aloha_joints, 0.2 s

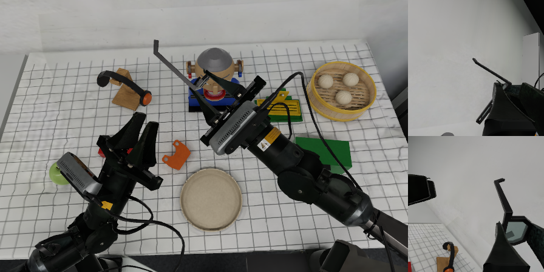R joints 50 72 -66 21 -14 -50, 287 5 477, 70 68 20, 54 -70 47, 31. L joints -54 52 -35 -17 -51 13, 217 104 474, 67 -48 56, -65 -74 14, 26. Camera 4 3 857, 44 1 -90, -3 -100 -3
[-0.939, 0.912, -0.609, -0.301, -0.897, 0.231, 0.26, 0.872, 1.256, -1.152, 0.364, -0.240, -0.881, 0.31]

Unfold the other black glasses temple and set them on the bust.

[-0.798, 0.929, -0.582, -0.020, -0.911, 0.125, 0.26, 0.833, 1.208, -1.180, 0.392, -0.097, -0.693, 0.20]
